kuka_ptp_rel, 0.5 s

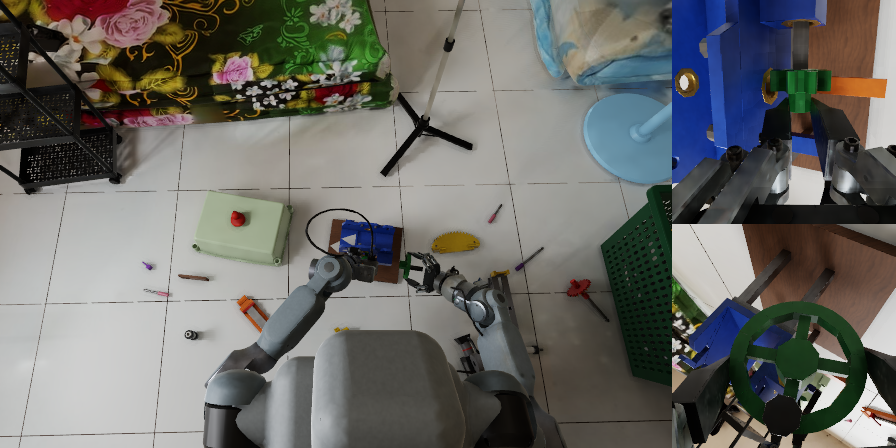R joints -81 60 26 91 147 -26 35, 389 -175 143, 52 63 -57, -79 11 -60, 84. L joints 57 -77 9 -98 65 27 63, 411 -31 148, 37 -29 -88, -90 11 -41, 14. Camera 59 51 1515, 32 0 -95, 0 -100 0

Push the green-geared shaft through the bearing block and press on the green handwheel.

R: GRIP(71.1)
L: PTP_REL {A1 0.02, A2 0.57, A3 -0.09, A4 -0.26, A5 0.63, A6 0.62, A7 0.15}
L: GRIP(0.0)
